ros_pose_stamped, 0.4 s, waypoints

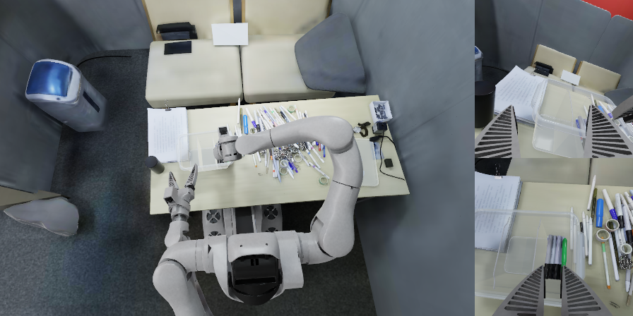R 442 87 189, 32 12 -94, 16 -98 -8, 28. L 354 272 207, 93 3 -37, 15 -94 31, 119. Camera 33 34 1272, 32 -1 -95, -6 -100 -1
right_pose: {position: {x: 0.4419, y: 0.0874, z: 0.1894}, orientation: {x: -0.982, y: -0.072, z: -0.167, w: 0.051}}
right_gripper: {position: 0.0276}
left_pose: {position: {x: 0.3538, y: 0.2718, z: 0.2073}, orientation: {x: 0.812, y: 0.153, z: 0.557, w: 0.086}}
left_gripper: {position: 0.1189}

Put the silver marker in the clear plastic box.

right_pose: {position: {x: 0.4455, y: 0.0859, z: 0.1919}, orientation: {x: -0.981, y: -0.071, z: -0.172, w: 0.050}}
right_gripper: {position: 0.0270}
left_gripper: {position: 0.1190}
